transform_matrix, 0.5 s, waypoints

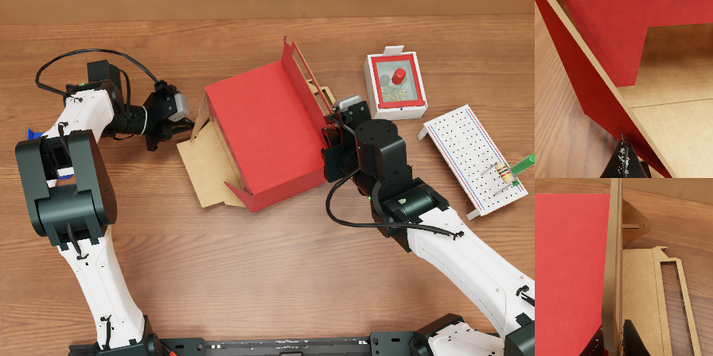R 371 -83 175, 76 34 -55, 38 -92 -5, 2. L 453 185 53, 16 -80 -58, -98 -20 1, 0. Camera 29 36 910, 33 -1 -94, -3 -100 0
right matrix: 0.525 0.377 0.763 0.371 0.169 -0.925 0.341 -0.083 0.834 -0.050 -0.549 0.175; gripper: 0.002
left matrix: 0.130 -0.979 0.159 0.453 -0.567 -0.204 -0.798 0.185 0.813 0.014 -0.582 0.053; gripper: 0.000

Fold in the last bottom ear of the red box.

right matrix: 0.534 0.381 0.754 0.370 0.170 -0.923 0.345 -0.082 0.828 -0.056 -0.558 0.173; gripper: 0.000
left matrix: 0.155 -0.976 0.154 0.445 -0.573 -0.216 -0.790 0.142 0.805 0.034 -0.593 0.053
